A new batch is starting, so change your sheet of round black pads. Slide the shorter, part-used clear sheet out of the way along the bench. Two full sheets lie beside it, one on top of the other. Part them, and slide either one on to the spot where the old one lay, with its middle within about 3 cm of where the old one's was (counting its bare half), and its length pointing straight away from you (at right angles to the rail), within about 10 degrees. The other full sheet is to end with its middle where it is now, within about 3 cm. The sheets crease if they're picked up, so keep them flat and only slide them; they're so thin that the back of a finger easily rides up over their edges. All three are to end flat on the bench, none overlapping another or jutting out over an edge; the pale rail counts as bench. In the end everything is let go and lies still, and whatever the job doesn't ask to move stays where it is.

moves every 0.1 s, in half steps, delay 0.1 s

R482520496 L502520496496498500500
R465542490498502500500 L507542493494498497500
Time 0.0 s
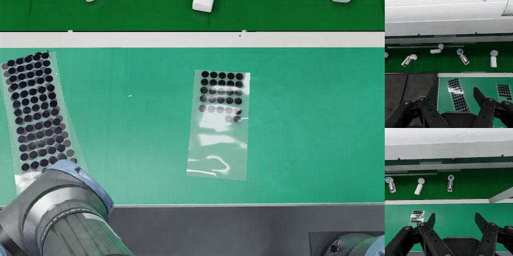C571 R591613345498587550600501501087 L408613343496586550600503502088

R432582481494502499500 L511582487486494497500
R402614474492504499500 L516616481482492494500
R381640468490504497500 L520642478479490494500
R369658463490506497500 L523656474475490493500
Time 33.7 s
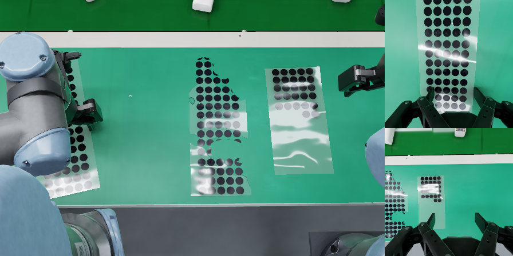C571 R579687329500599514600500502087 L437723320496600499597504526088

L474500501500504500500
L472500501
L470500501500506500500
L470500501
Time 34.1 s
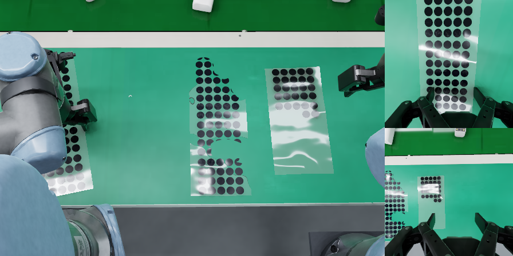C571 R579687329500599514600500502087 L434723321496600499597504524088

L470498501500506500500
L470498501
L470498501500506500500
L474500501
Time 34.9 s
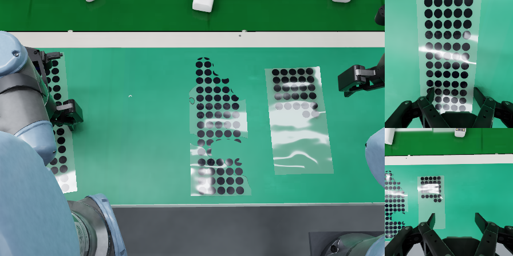C571 R579687329500599514600500502087 L427723321496600499598504520088

hold
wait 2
L500496500
L500492500
L504474500
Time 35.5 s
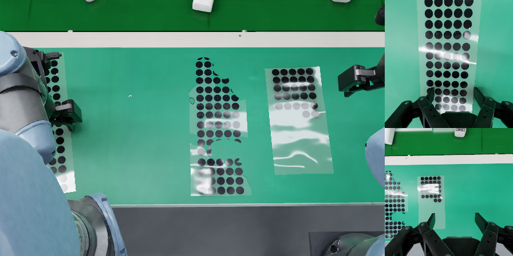C571 R579687329500599514600500502087 L427723321496600499598504520088

L506456501
L506440503
L508428503502502500500
L510402501502504498500
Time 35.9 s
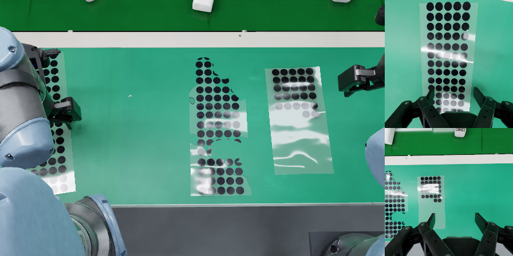C571 R579687329500599514600500502087 L427719321496600499598504520088

L512378501502506496500
L514356501501506494500
L514344499501506494500
L514356499501506494500
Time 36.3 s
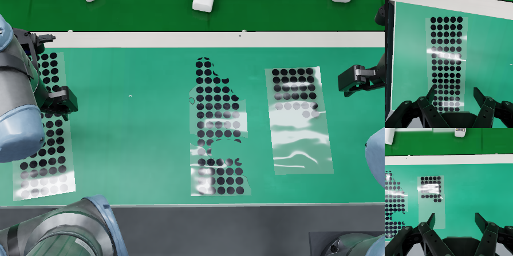C571 R579687329500599514600500502087 L429706321497600499598503518088

L512372499501506494500
L508410499
L506442499
L504468500
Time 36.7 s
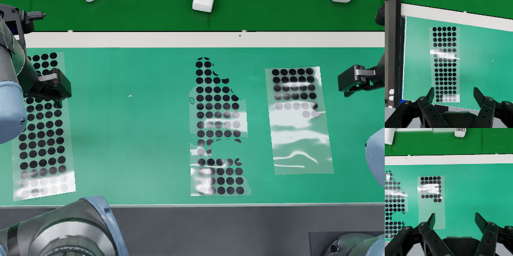C571 R579687329500599514600500502087 L430691321500600500599501516088

L502484500
L500492500
L500494500
L500496500
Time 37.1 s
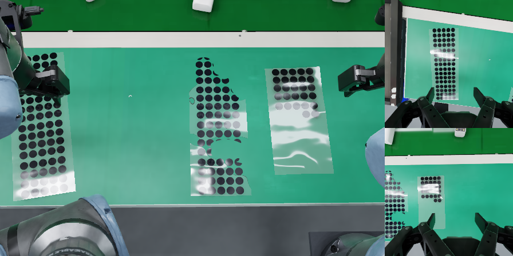C571 R579687329500599514600500502087 L430688321500600500599500516088

hold
hold
hold
hold
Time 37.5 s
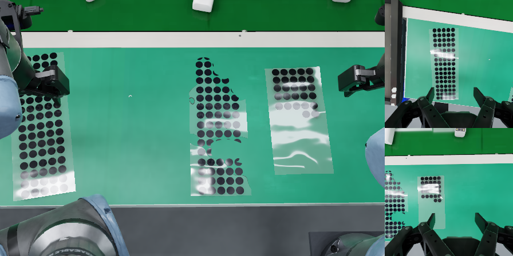C571 R579687329500599514600500502087 L430688321500600500599500516088

hold
hold
hold
hold
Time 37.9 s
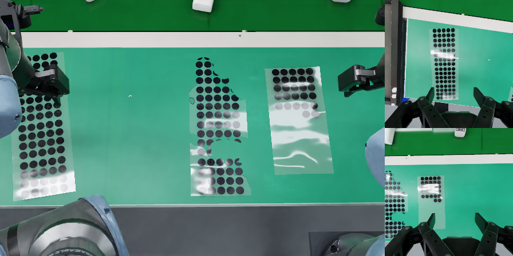C571 R579687329500599514600500502087 L430688321500600500599500516088

hold
hold
hold
hold
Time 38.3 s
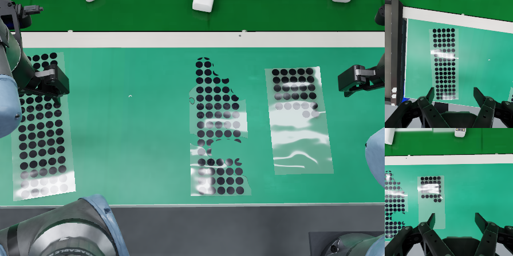C571 R579687329500599514600500502087 L430688321500600500599500516088

done
